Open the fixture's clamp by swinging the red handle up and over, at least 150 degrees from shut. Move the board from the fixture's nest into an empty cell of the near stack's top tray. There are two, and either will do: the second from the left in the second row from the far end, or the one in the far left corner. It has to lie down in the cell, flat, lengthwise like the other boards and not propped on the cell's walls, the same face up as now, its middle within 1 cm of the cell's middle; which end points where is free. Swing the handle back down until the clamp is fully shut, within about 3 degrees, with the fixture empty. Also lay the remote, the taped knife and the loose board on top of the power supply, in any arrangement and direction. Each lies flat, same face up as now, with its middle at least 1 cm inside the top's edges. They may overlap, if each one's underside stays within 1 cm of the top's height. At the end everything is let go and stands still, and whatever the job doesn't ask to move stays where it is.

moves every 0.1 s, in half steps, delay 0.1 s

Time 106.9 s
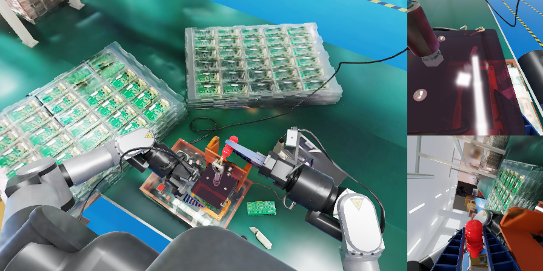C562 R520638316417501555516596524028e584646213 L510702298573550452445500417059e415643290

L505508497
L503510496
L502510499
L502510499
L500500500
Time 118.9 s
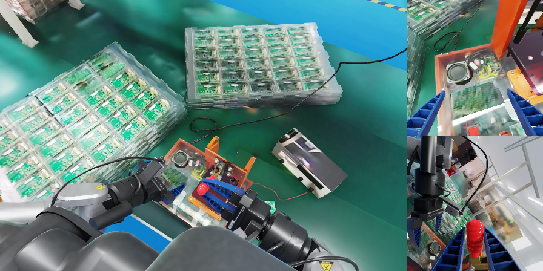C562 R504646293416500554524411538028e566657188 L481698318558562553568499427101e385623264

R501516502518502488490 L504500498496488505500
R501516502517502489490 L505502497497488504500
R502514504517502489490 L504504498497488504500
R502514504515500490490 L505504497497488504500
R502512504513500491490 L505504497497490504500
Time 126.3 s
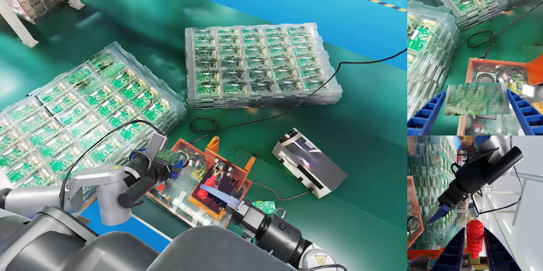C562 R505653294416499555498400495028e564658187 L474684337526572565593500463099e393629277

R502506504 L484418576504480500500
R502506504 L485422574504480500500
R502506504 L488434563504482498500
R502506504 L490446550504486498500
R502506504 L497466529503494501500
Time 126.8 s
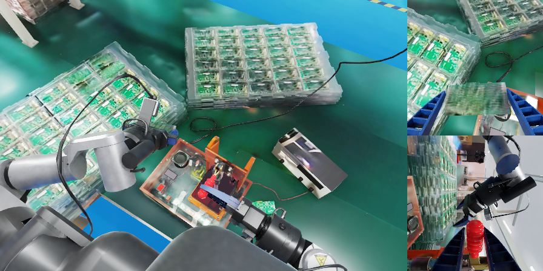C562 R505653294416499555498400495028e564658187 L470670351516571568597500477099e396625287

R502506504 L502482512
R502506504 L502494504
R502506504 L501496502
R502506504 L501496502
R502506504 L501496502
R502506504 L501496502
R502506504 L501496502
R502506504 L501496502
R502506504 L501496502
R502506504 L501496502
R502506504
R502506504
R502506504
R502506504
R502506504 L497500504e499500498
R502506504 L493500517502496499500e500502500
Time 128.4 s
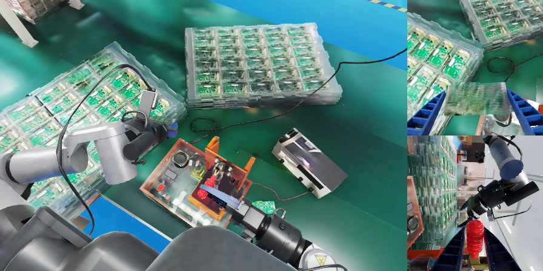C562 R505653294416499555498400495028e564658187 L470668353516571569597501477099e397625289

R502506504 L484504533502490499500e505504504
R502506504 L477504551504486498500e509506509
R502506504 L468502564504482500500e513506511
R502506504 L462502577504478500500e515506515
R502506504 L455502585506476499500e517508516
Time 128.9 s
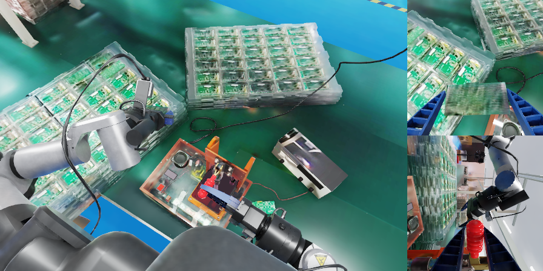C562 R505653294416499555498400495028e564658187 L464669366507568573599501490099e399626291

R502506504 L444502591505474497500e517508516
R502506504 L434502594504472498500e521506518
R502506504 L427500593504470500500e525506521
R502506504 L421502590504468498500e526506523
R502506504 L414506586504468498500e526504523
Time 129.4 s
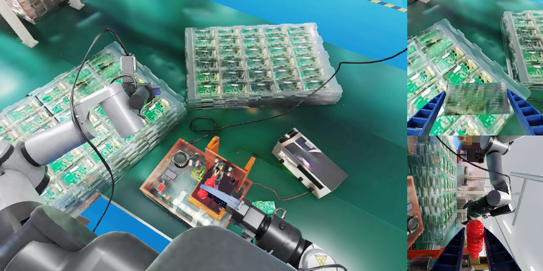C562 R505653294416499555498400495028e564658187 L446669390488565575599500515099e405627296

R502506504 L409506580504468498500e527504522
R502506504 L407510568501468497500e527504522
R502506504 L406514557500468496500e530502523
R502506504 L407518547498468496500e530500523
R502506504 L411522536496470497500e531498524
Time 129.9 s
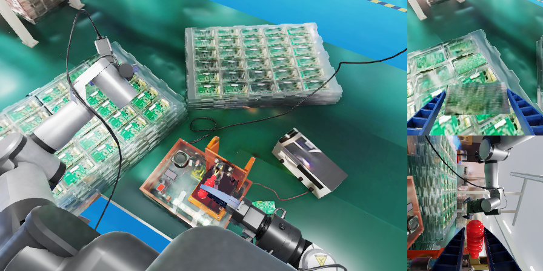C562 R505653294416499555498400495028e564658187 L422672407468564570590498543099e412627302

R502506504 L417524526496472497500e530496523
R502506504 L422526514496474497500e528496519
R502506504 L429528506496476497500e528496519
R502506504 L436530500494478497500e527496517
R502506504 L447530494494480497500e527494517
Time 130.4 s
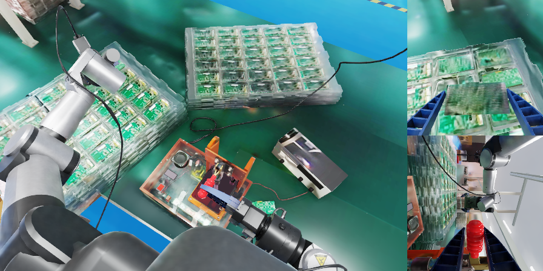C562 R505653294416499555498400495028e564658187 L402678411455567559579499562099e418626306

R502506504 L457528491494482497500e524494515
R502506504 L465526489495484498500e520494512
R502506504 L474520489495488498500e516496509
R502506504 L482516491497492499500e510498506
R502506504 L490510494e505500502
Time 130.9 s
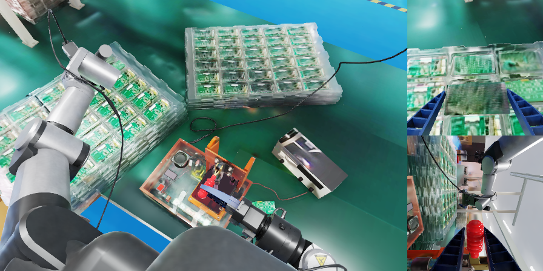C562 R505653294416499555498400495028e564658187 L393683409450570550570500571099e423625309

R502506504 L496506497e503500501
R502506504 L498506496
R502506504 L501506497
R502506504 L501504497
R502506504 L501504497
R502506504 L501504497
R502506504 L501504497
R502506504 L501504497
R502506504 L501504497
R502506504 L501504497
R502506504 L501504497
R502506504 L501504497
R502506504 L499504498
R502506504
R502506504
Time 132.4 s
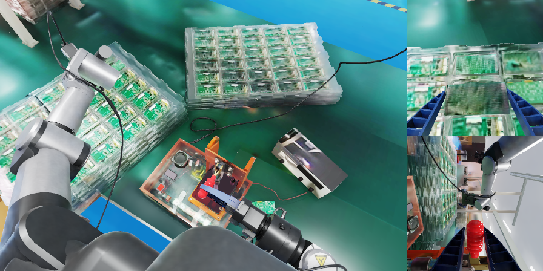C562 R505653294416499555498400495028e564658187 L392684408449570550570500572099e423625309

R502506504
R502506504
R502506504 L500504500
R502506504 L500508500
R502506504 L498510501
R502506504 L499508503
R502506504
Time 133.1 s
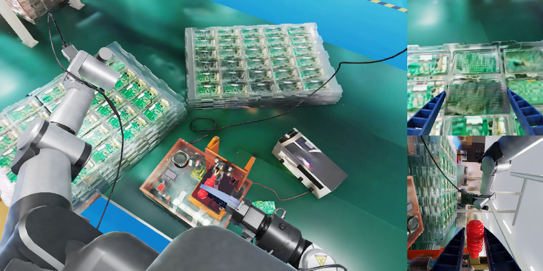C562 R505653294416499555498400495028e564658187 L392686408449571549570500572099e424625310

R502506504 L499502503
R502506504 L497504504
R502506504 L499506503
R502506504 L500506504
R502506504 L499504503
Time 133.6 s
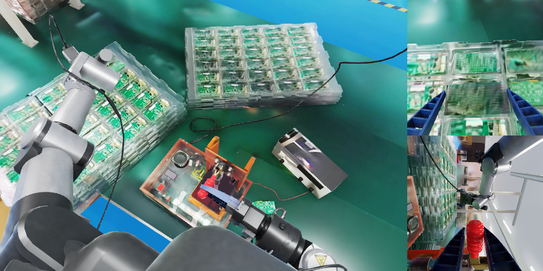C562 R505653294416499555498400495028e564658187 L392688409449571550570500572099e425625310

R502506504 L499504503
R502506504 L499506503
R502506504 L499508503
R502506504 L499504503
R502506504 L501504502
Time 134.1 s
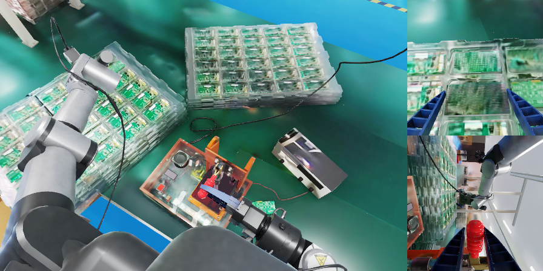C562 R505653294416499555498400495028e564658187 L391690409449571549570500572099e427625311

R502506504 L501506502
R502506504 L499508503
R502506504 L498508501
R502506504 L500506500
R502506504 L501506502
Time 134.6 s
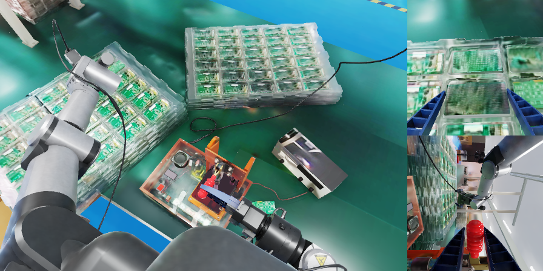C562 R505653294416499555498400495028e564658187 L391691409449570550570500571099e429625311

R502506504 L500500500
R502506504 L500500500
R502506504
R502506504
R502506504
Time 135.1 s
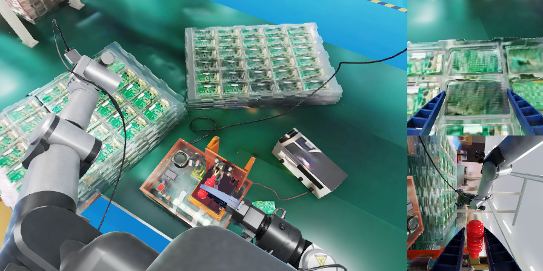C562 R505653294416499555498400495028e564658187 L391691410449570550570500572099e429625312

R502506504
R502506504 L500500500500500500514
R502506504
R502506504
R502506504
R502506504
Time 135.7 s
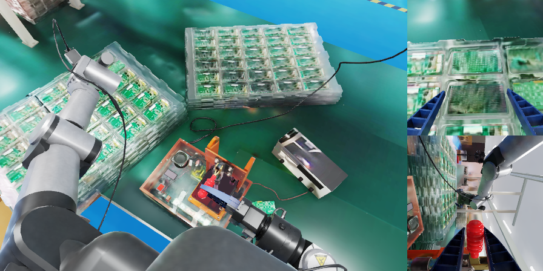C562 R505653294416499555498400495028e564658187 L391691410449570550570500571101e427625311

R502506504
R502506504 L503476496
R502506504 L506450494
R502506504 L513422486
R502506504 L523412474
R502506504 L524422476
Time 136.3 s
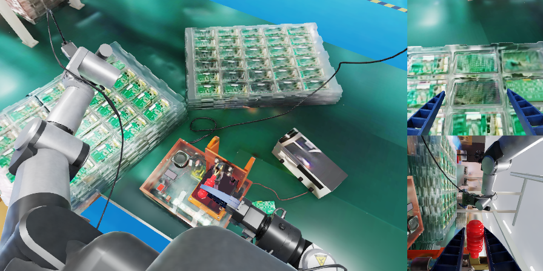C562 R505653294416499555498400495028e564658187 L395678406449571549570500572101e421625309

R502506504 L520438478
R502506504 L511468487
R502506504 L502488499
R502506504
R502506504
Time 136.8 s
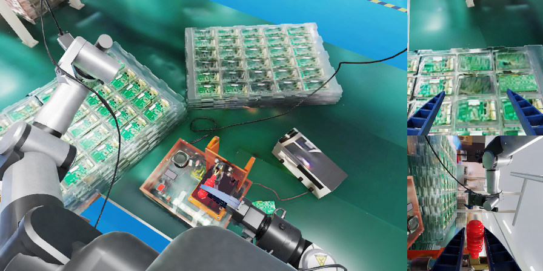C562 R505653294416499555498400495028e564658187 L398670404449570550570500571101e416624307

R502506504
R502506504
R502506504
R502506504
R502506504
R502506504
R502506504499502498540
R502506504499502498540
R502508504499500498535
R503510501499500498515
R503510501
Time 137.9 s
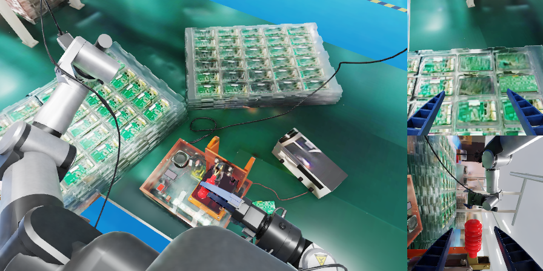C562 R505653295416499555497400494069e564658187 L398670404449570550570500571101e416624307

R503510501
R503512501
R503512501
R526508484494502501500
R547506468490502503500
R563510462482508505500
R565512461479512507500
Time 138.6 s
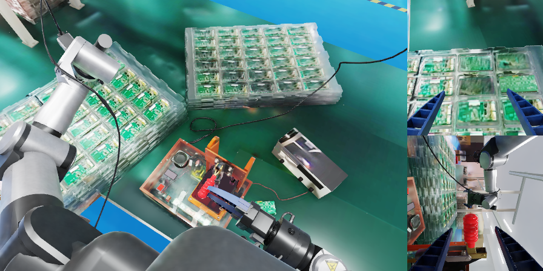C562 R512652290417499556501400500069e566656182 L398670404449570550570500571101e416624307

R554512465480512506500
R551514468476516506500
R557512467471520509500
R557518463469522510500
R554522465468524508500
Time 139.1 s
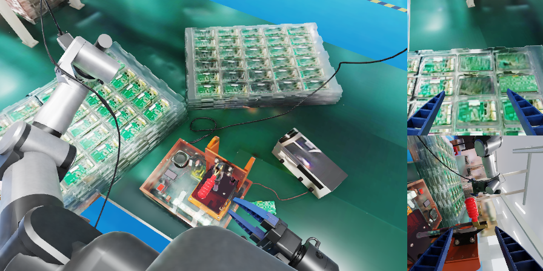C562 R527653280427507568513404524069e568649165 L398670404449570550570500571101e416624307

R542536469468524508500
R532546471469522510500e476474447
R523558474467522511500e471480454
R518562479467524511500
R511562478469522510500
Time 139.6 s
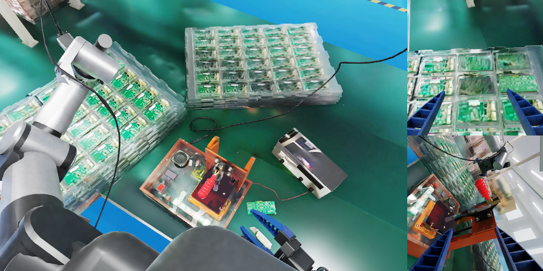C562 R533662275439520577527414543069e565643154 L398670404449570550570500571101e416624307

R510564476469522510500
R510566476467522511500
R509566475468522512500
R509564475470522511500
R510566476467522511500
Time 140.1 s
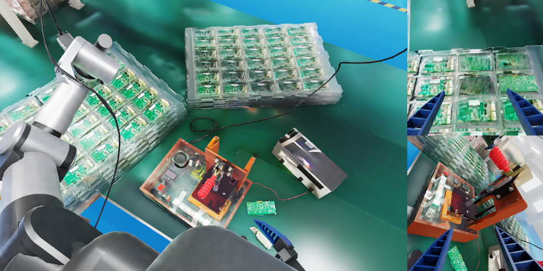C562 R537679270454538580547434559069e559639148 L398670404449570550570500571101e416624307

R508562477470522511500
R507560478470522511500
R507564476468522512500
R508560477470522511500
R510562476470522511500
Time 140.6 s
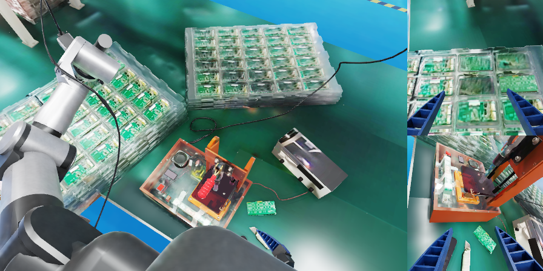C562 R539692265463553576563455562069e551641147 L398670404449570550570500571101e416624307

R510562476470522511500
R510564476467522511500
R511564478467522511500
R512562480470522511500
R512558480472520511500
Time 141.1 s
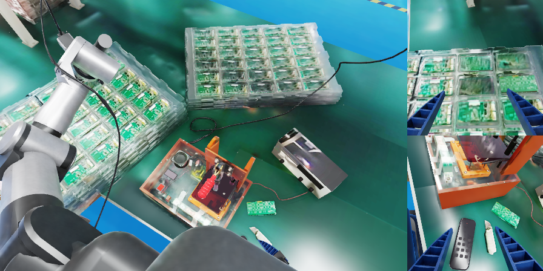C562 R541708259471571564580482557069e543646152 L398670404449570550570500571101e416624307

R509540486482512505500
R508532489486510503500
R506536486482512505500e514506509
R507534487485512506500e520506508
R505530488488506502500
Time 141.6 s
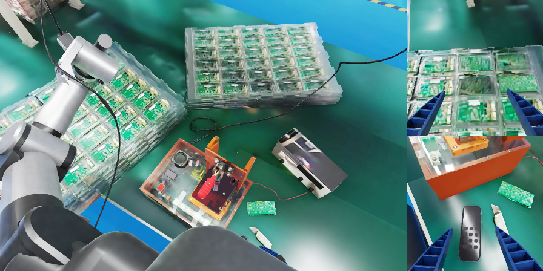C562 R543714258473577558586492550069e541648155 L398670404449570550570500571101e416624307

R503522489489504501500
R501518493492504502500
R502520492492504502500e514502501
R502522490490506503500e519500501
R503522489491504500500
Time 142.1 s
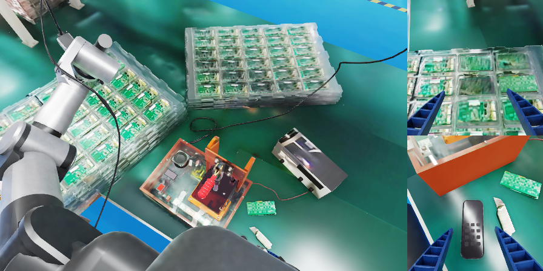C562 R543718256474580554589498546069e543650157 L398670404449570550570500571101e416624307

R503520489492504502500
R502516492494502501500
R502510495
R502508495
R502508495
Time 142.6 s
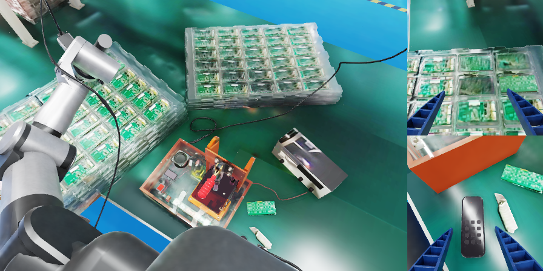C562 R544720255474582551589500546069e545650157 L398670404449570550570500571101e416624307

R502506495
R502506495
R502506495
R502506495
R502506495
R500506496
R500506496
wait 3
R496506502
R496512505
R496510505
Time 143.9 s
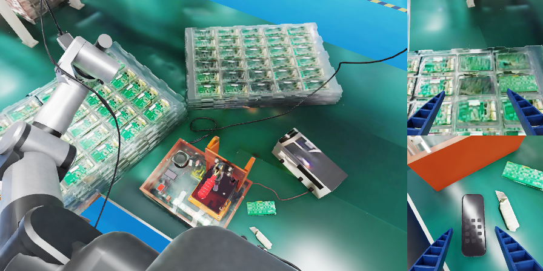C562 R543722255474582551589500545069e545650158 L398670404449570550570500571101e416624307

R497508506
R496510509e514502501
R498510508e517500502
R498510505
R499512507
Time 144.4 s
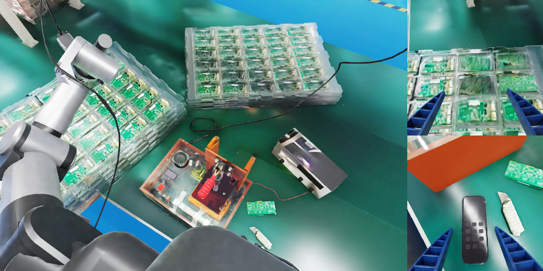C562 R542724256474582551589500545069e546651159 L398670404449570550570500571101e416624307

R498510508
R498508508
R496510509e512502505
R498508508e515500503
R498510505
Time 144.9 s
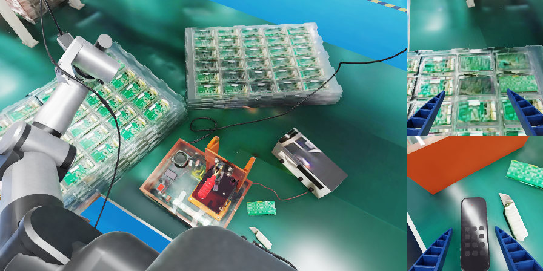C562 R541727258474582551589500545069e547652160 L398670404449570550570500571101e416624307

R499512507
R498510508
R498508508
R498504505
hold
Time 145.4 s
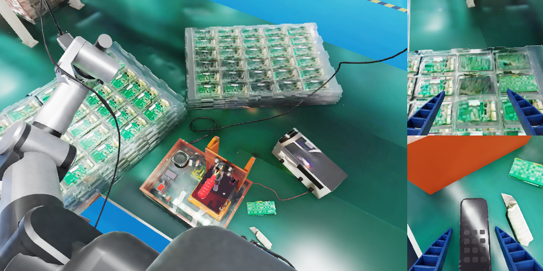C562 R541729259474582551589500545069e548652161 L398670404449570550570500571101e416624307

Re511498499
Re511498499
hold
hold
hold
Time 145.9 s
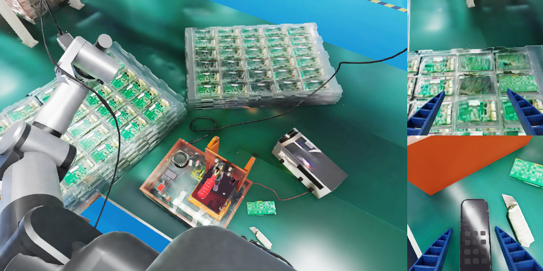C562 R541729259474582551589500545069e548652161 L398670404449570550570500571101e416624307

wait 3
R500500500500502500494
R500500500500502500494
R498500501500500500488
R498500501501500502488
R498498501501500502488
R500500500500500500488
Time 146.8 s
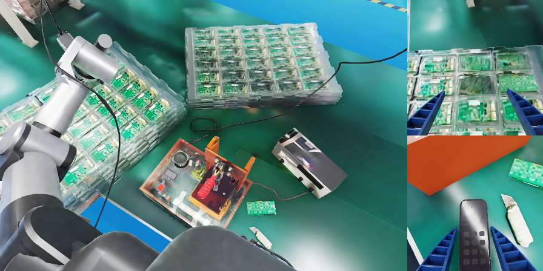C562 R541729260474582551589500545051e548652161 L398670404449570550570500571101e416624307

R502500499500500500488
R500498500500500500488
R500500500500500500488
R500500500500500500494
R500498500500500500494
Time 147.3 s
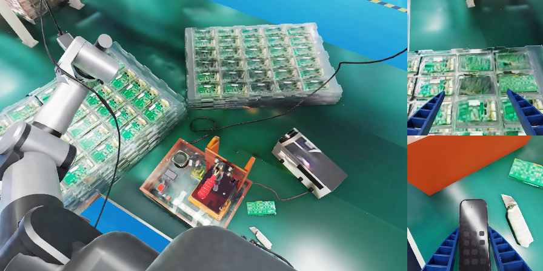C562 R541729259474582551589500545046e549652161 L398670404449570550570500571101e416624307

R501474502500502500494
R504448503500502500504
R521428527502508499500
R539424547502514499500
R545434564504516498500
